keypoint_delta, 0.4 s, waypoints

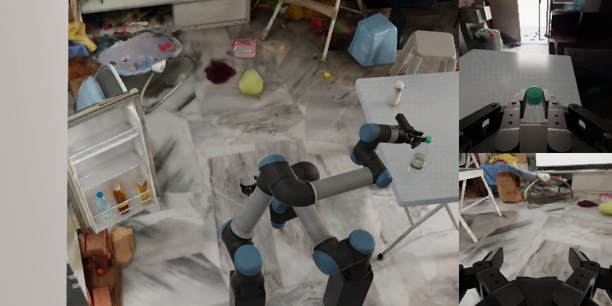R 102 2475 1891, -55 29 78, 82 5 56, 85. L 811 1805 1616, 89 37 25, 26 2 -96, 23. Camera 2800, 0 76 65, 100 0 0

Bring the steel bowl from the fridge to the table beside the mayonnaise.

R500500500496500497504500503 L413507590489500552476501537
